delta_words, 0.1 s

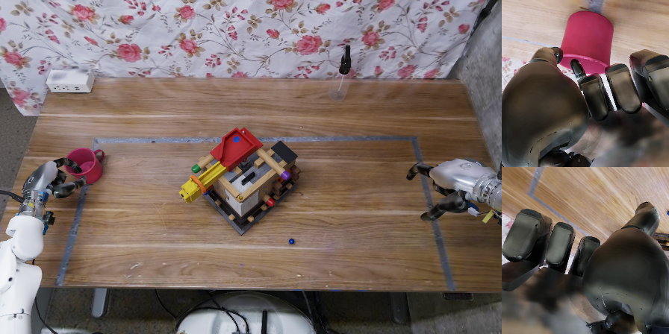R 375 763 350, -26 97 -2, 8 1 -100, 82, tips -8 -125 242, -10 -225 241, 9 -150 145, 31 -152 139, 49 -153 126. L -480 957 515, 51 71 48, -67 -3 74, 15, tips -30 158 223, -30 184 221, -17 159 128, 3 163 122, 21 171 111. Camera 1041, 0 87 49, 100 0 0

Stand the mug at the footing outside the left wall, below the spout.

R right 3 down 6 tipaway 0 open 3t500500500m500500500 L left 1 up 6 away 7 tipaway 1 open 2
